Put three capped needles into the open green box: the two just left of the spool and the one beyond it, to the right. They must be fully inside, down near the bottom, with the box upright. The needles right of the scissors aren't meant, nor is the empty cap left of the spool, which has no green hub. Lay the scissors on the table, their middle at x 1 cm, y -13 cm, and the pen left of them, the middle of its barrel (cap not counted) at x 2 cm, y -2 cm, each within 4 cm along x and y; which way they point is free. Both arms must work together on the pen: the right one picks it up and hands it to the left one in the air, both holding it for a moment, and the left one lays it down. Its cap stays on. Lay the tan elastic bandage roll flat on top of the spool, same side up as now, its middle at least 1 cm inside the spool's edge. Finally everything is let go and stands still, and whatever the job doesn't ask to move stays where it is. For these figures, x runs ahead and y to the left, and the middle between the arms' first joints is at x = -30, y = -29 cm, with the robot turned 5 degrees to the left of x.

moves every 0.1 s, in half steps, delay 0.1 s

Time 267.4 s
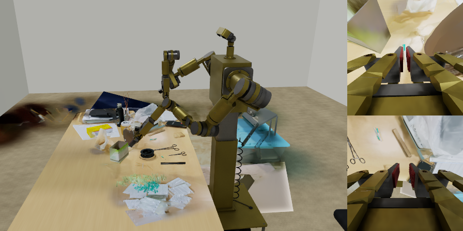C520 R486666757501600500482500598021e490621818 L431706684436577496493499600006e531653629

L500476500497508490500
L498472502496512483500
L500474502494516477500
L496470498494516477500
L496470498496516477500
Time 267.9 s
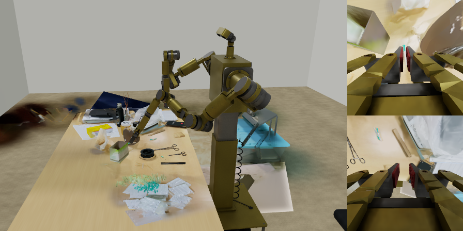C520 R486666757501600500482500598021e490621818 L432700685449586500505503600006e523642628

L496468500494516477500
L496470500494516477500
L492476495497510490500
L492488495
hold
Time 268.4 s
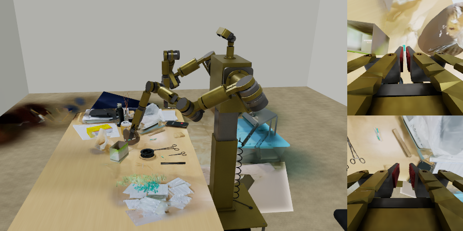C520 R486666757501600500482500598021e490621818 L432694685465594502518505598006e513622627

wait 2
L488490481e494490495
L461466434496502498500e484464478
L435434391495502493500e477432467
L430410378499502494500e476416461
L445408396502502496500e482424458
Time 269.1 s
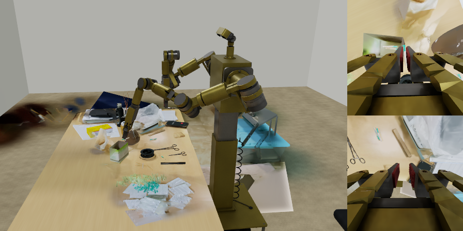C520 R486666757501600500482500598021e490621818 L421683666468595501521507598006e510613622

L465434432e491448473
L485470472e497478488
L496494496
hold
hold
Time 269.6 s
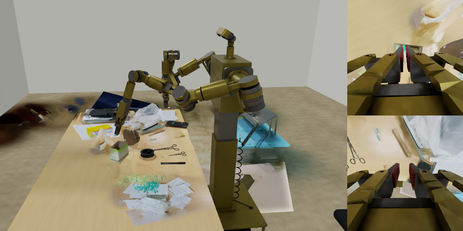C520 R486666757501600500482500598021e490621818 L416674657469595501521506598006e508605618

hold
L496536500e502518500
L494618501e508556505
L502678500e513584507
L512648499e514570505
L510564499e508530503
L504512500
